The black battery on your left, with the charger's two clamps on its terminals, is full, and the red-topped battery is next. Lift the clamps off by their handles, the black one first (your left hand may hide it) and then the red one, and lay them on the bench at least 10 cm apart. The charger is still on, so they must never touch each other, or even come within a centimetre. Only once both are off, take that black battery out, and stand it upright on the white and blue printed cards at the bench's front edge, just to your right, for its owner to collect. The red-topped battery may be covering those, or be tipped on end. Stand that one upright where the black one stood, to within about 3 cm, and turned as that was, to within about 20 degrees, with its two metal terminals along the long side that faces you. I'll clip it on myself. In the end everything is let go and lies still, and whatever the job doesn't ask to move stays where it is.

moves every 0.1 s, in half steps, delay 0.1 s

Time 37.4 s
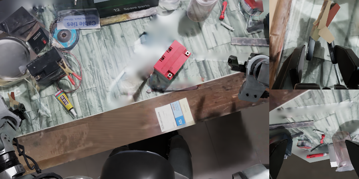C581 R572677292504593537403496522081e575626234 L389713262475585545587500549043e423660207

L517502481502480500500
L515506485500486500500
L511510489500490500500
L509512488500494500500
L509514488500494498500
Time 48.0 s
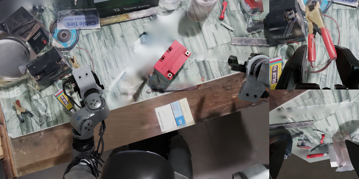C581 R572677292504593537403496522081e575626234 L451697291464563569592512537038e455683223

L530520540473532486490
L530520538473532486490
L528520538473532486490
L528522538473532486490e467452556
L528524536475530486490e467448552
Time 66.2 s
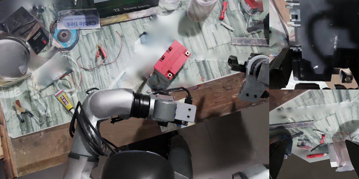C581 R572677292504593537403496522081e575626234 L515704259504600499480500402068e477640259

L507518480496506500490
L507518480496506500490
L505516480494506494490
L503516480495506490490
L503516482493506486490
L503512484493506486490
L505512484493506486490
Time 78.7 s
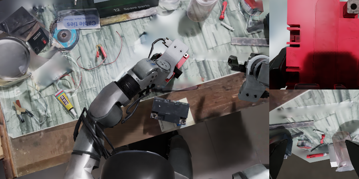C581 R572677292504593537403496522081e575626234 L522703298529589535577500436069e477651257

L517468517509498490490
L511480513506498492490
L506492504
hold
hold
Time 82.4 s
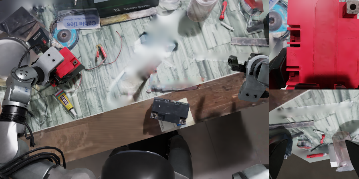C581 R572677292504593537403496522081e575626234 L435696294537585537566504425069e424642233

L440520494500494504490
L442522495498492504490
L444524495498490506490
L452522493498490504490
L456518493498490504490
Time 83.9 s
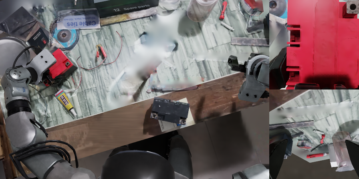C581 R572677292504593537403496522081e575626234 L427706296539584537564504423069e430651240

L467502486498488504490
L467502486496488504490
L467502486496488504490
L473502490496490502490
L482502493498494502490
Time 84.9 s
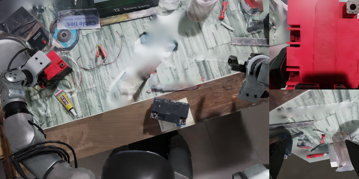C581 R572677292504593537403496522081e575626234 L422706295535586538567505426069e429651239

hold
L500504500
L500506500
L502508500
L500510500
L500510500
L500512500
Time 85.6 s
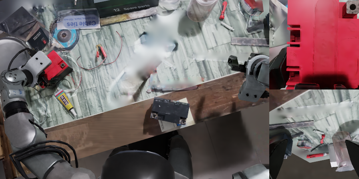C581 R572677292504593537403496522081e575626234 L423707295536585538567504426069e430651240

L500512500498498502514
L500512500498498502512
L500512498498498502510
L501524484490498501500
L501524482490498501500
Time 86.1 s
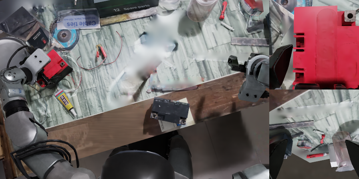C581 R572677292504593537403496522081e575626234 L423705297536584541567507426079e430651240

L499516486492500502500
L495500484
L491484483
L487464479
L489454481
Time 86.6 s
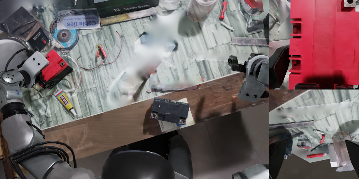C581 R572677292504593537403496522081e575626234 L420705294534586538567506426079e428649238

L487446479
L487444477
L492442473
L496442472
L508444468
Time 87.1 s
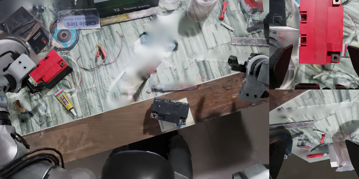C581 R572677292504593537403496522081e575626234 L416693288533586538567506426079e423641231

L516446467
L524454469
L530462474
L523478485
L514488495
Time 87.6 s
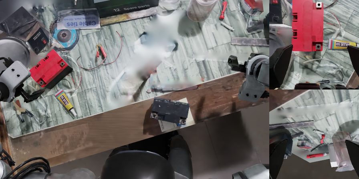C581 R572677292504593537403496522081e575626234 L418683281534586537567505426079e421631222

L508498502
hold
hold
hold
hold
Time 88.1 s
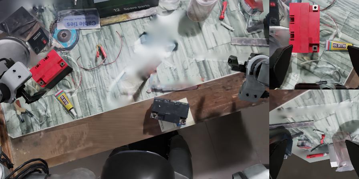C581 R572677292504593537403496522081e575626234 L420683281535586537567505426079e421630221

hold
hold
hold
hold
hold
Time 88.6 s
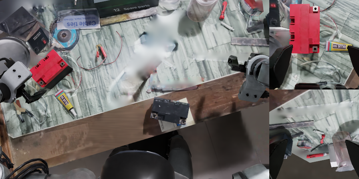C581 R572677292504593537403496522081e575626234 L420682281536585538567505426079e421630221

hold
hold
hold
hold
hold
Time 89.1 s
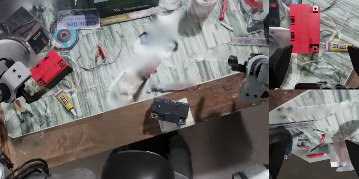C581 R572677292504593537403496522081e575626234 L420682281536585538567505426079e421630221

hold
hold
hold
hold
hold
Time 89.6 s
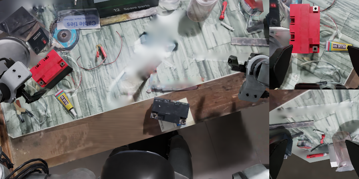C581 R572677292504593537403496522081e575626234 L420682281536585538567505426079e421630221

done
